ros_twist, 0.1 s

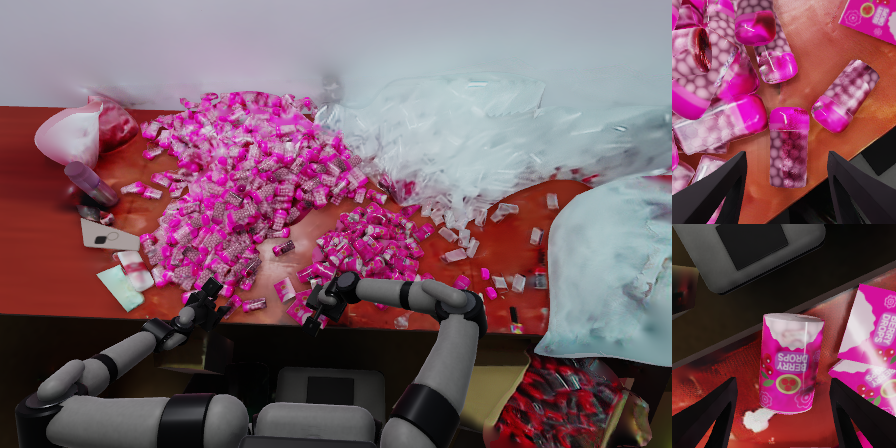R 309 12 40, -16 7 -98, 43 90 -1, 60. L 313 324 80, 47 -33 -81, -58 -82 0, 51. Camera 68 -37 1138, 44 2 -90, 4 -100 -1

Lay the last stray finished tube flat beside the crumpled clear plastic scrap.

right_twist: {linear: {x: -0.013, y: -0.002, z: -0.059}, angular: {x: -0.01, y: 0.04, z: 0.00}}
right_gripper: {position: 0.061}
left_twist: {linear: {x: 0.000, y: 0.000, z: 0.000}, angular: {x: 0.00, y: 0.00, z: 0.00}}
left_gripper: {position: 0.052}
